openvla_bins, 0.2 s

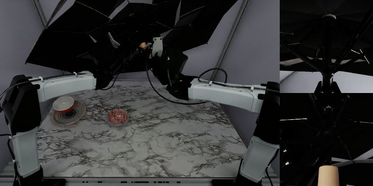R 12 -187 593, -47 -72 51, 87 -25 43, 22. L -9 -241 596, 61 -76 25, 13 -22 -97, 16. Camera 657, 1 -76 -65

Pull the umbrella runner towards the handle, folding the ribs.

130 124 126 125 127 124 31 129 130 127 127 128 131 0
